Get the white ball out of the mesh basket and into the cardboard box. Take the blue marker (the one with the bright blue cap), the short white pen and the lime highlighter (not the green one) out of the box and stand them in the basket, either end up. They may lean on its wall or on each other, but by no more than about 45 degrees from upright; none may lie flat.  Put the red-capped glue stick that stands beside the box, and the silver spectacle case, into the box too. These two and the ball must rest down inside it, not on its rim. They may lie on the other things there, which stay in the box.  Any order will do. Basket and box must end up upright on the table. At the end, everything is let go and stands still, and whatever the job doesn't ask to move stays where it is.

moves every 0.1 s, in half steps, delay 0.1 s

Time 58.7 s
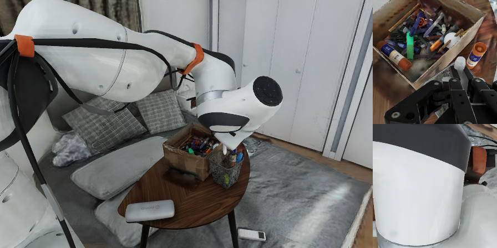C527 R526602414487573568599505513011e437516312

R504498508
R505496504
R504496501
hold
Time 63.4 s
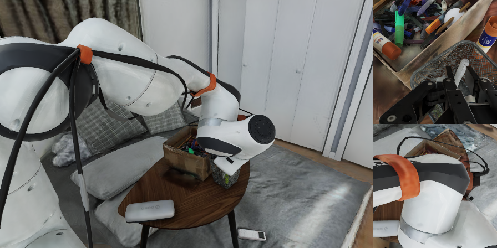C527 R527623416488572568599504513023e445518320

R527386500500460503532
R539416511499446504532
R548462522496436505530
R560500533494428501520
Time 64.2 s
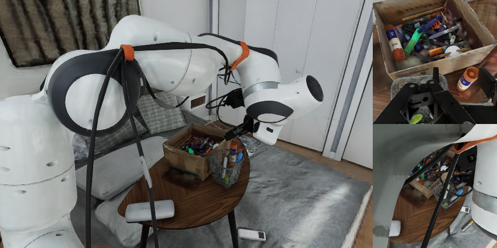C527 R535604425456569558579499561056e461526333

R568544532491426499500
R566552525492432497500
R558552515494450495500
R549546504492464494500
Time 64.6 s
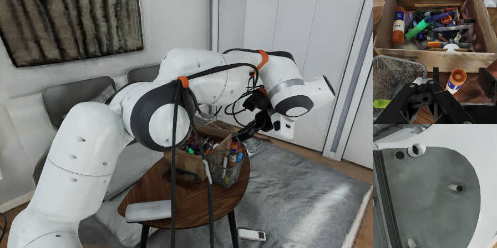C527 R541611432439568541555498584056e479544346

R535526489491478496500
R521512478490486497500
R514502473490490497500
R509498470490492497500
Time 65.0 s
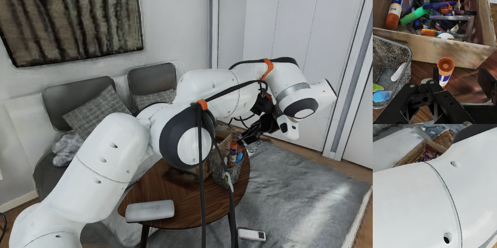C527 R546616436437569536547496588056e488556350

R505500469488494499500
R502502470490494500500
R503504475492496501500
R502504484493498503500
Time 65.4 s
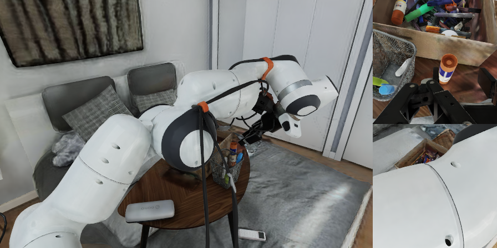C527 R546615433437570533544498590056e489557350

R500504493
hold
R496500505
R496498505
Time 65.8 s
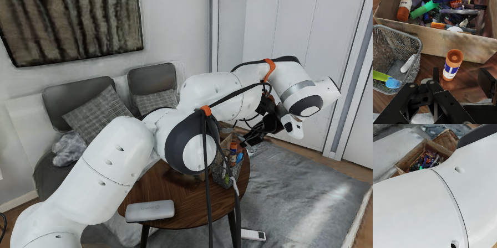C527 R547616431436571531543500590056e490559350

R498496503
hold
hold
hold
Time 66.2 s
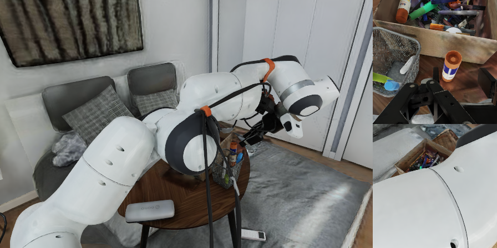C527 R547616432436571531544501590056e490559350

hold
R488520503
R476538510
R460568518
R450590525
R453578520
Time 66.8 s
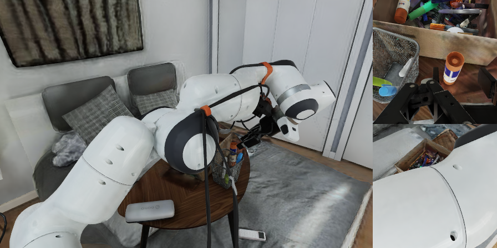C527 R544621434435570530544503590056e489559351

R463556510505500494500
R478526499506500495500
R489504492506500495500
R497496488506500495500
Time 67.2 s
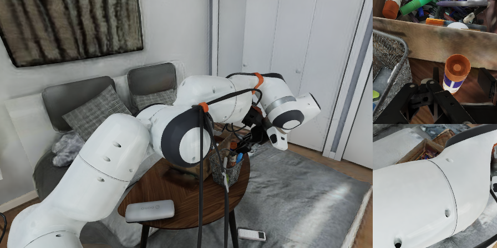C527 R539631437434570529543504590056e486558354

R500496490507500493500
R500498493506500492460
R502500494506500492460
R497502493504500495460
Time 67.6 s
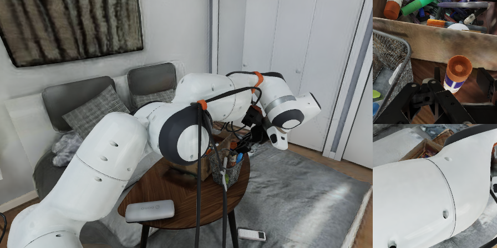C527 R539629437436571530544501590043e485555353

R493506493501500498460
R492510494500500500467
R494512498499500502473
R496512499499500502473
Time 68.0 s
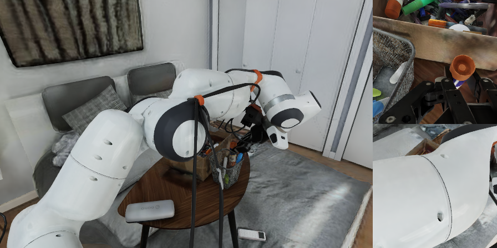C527 R539629436437571531544499590026e484553352

R500512500499500502473
R500512500
R500510500
R500510500
R502510501
R502510501
R502510501
R502510501
R502510501
R502510501
R502510501
R502510501
R502510501
R502510501
R502510501
R502510501
R502510501
R502510501
R502480501499496494490
R502450501502490487490
R503396500506482475490
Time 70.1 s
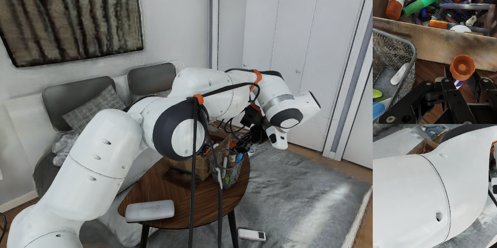C527 R538628436437571531543499590026e483552352

R506344502509476464490
R502316504512468452490
R495308506514462446490
R479354512515458442490
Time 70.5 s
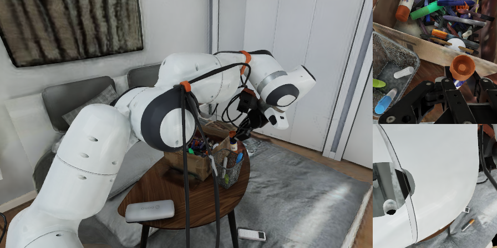C527 R538612436446580526530489595026e477545350

R469402519517456438490
R456458523519454437490
R445492522519452437490
R437512519519452437490
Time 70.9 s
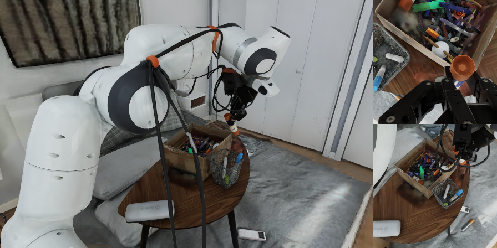C527 R535598441469592523502476597026e465533346

R432516515519452437490
R430516511519452437490
R429514510519452437490
R431516510519452437490
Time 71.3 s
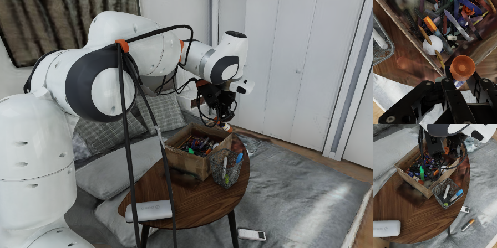C527 R526603447495596526468474591026e451524339

R436520510520452438490
R445530512520454438490
R452540512520454438490
R464564509519456440490
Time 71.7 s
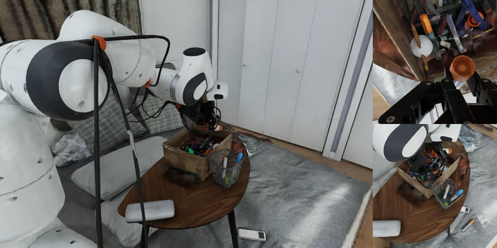C527 R516610451518591536439482577026e443520331

R478578506517460443490
R492560501514472461490
R506560505513484475490
R526546512512494484490
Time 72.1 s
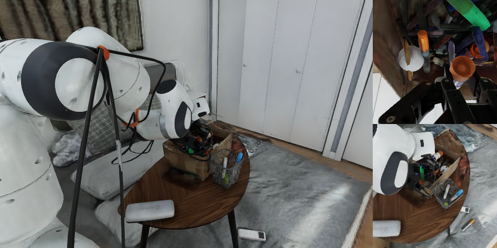C527 R507624450533581549418498557026e443520331

R538540513509500487490
R544530514507506493490
R545520520507508497490
R548500530507510497490
